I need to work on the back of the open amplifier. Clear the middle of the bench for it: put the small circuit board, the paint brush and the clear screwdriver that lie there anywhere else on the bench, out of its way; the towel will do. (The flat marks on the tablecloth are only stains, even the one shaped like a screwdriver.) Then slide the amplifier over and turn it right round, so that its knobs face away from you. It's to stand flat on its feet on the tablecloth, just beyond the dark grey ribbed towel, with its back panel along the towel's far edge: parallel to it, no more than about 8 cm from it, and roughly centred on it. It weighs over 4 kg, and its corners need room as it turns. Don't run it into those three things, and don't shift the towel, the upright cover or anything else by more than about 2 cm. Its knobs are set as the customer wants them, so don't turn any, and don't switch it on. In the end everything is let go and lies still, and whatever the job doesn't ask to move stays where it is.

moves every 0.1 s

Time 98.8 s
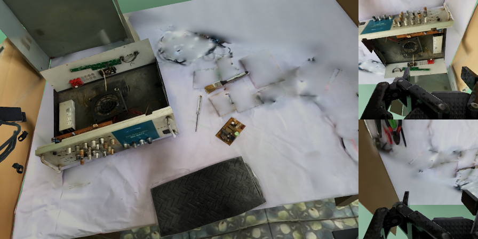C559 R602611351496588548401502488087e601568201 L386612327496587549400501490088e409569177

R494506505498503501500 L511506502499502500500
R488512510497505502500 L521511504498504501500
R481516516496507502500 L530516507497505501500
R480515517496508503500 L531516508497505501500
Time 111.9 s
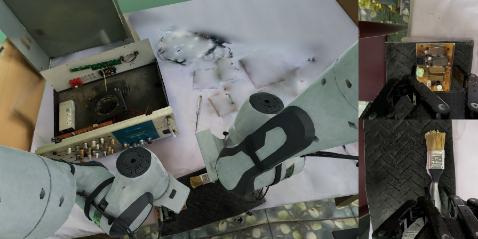C559 R502701320473596492474501596030e575549289 L459704299500600500474500597071e421543253

R500501501500500499511 L500501500500500500512
hold
hold
hold
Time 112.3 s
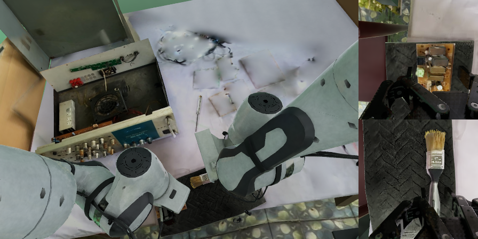C559 R502702320474596492473501596036e575549288 L459704299500600500474500597079e420543252

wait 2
R500494500 L500488500
R500488500 L500475500
R500482500 L499463502
R501482500500499500500 L497463504500500499500
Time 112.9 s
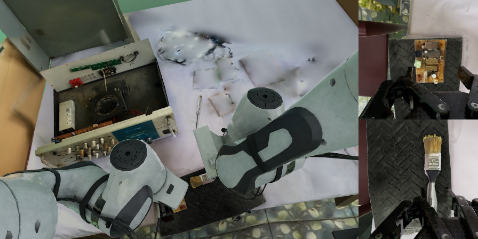C559 R501697320474596492473501596036e576547284 L459693300500600500474500597079e417542239

R502484501 L495466509
R502491501 L498480505
R500492504501497500500 L499479506500500499500
R499491507502494500500 L496476511500500498500
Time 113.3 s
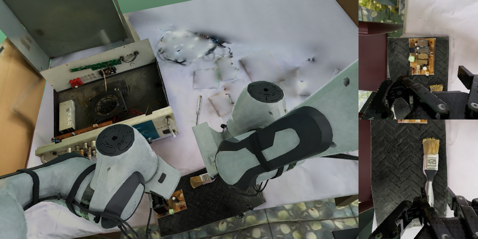C559 R501693321474596492470500595036e578546280 L457684304502600501474500597079e411542228

R498488511502493500500 L493466515500500497500
R500491508501496500500 L495477508
R499495509501496499500 L495481511500501499493
R499496512502493499500 L493479517500501499493
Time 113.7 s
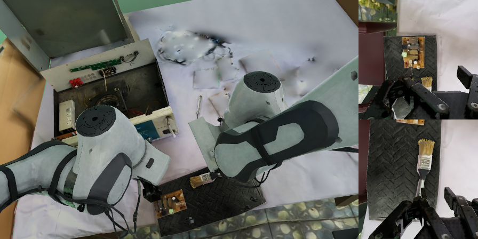C559 R500689325475597493462497592036e579545279 L455674310504600502474500597074e408543221

R497494515502493499500 L490470523500500498495
R499497510501496500500 L494480512
R499498510501495500500 L494486514500501499500
R498497512502493499500 L491486522500501498500
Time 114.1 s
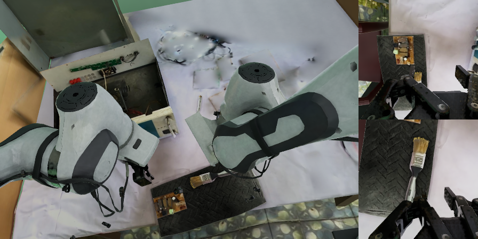C559 R499688330476597493454495589036e579545280 L451665317507600502474499597072e407543219

R497496517502493499500 L487480530
R498498511501496499500 L492488518
R498499510501496500500 L494493518500500499495
R497499512502494500500 L491494525500500497495
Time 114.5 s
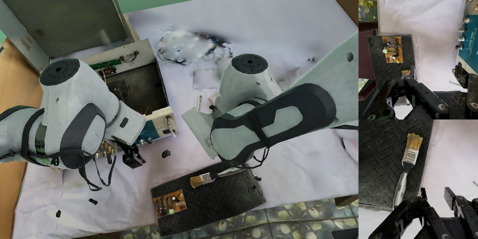C559 R498686335477597494447493585036e579546283 L446661327509600503474500597069e407542224

R497498517502493500500 L486492534
R499500511501495499500 L492495522
R498499511501495499506 L494497520500501499500
R497499512502494499506 L491498525501501498500
